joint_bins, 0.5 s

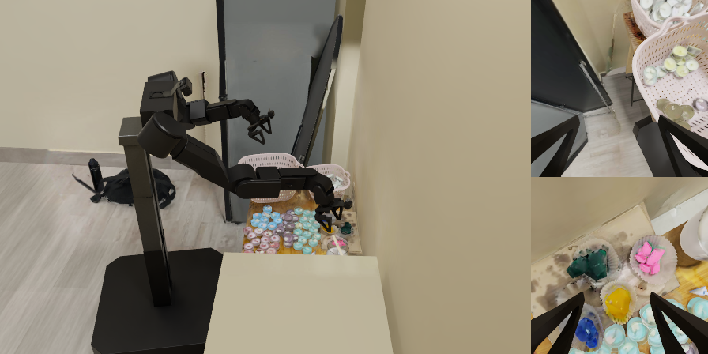R joints -50 -6 -2 -33 -2 -46 59, 622 -239 54, 27 -26 -93, -68 -73 0, 83. L joints 12 -43 -9 103 48 -9 -71, 438 302 161, 51 -26 -82, -45 -89 0, 99. Camera 133 -1609 1255, 13 82 -56, 99 -16 0

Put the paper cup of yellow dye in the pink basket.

129 128 125 136 122 131 117 211 128 128 128 128 128 128 128 252
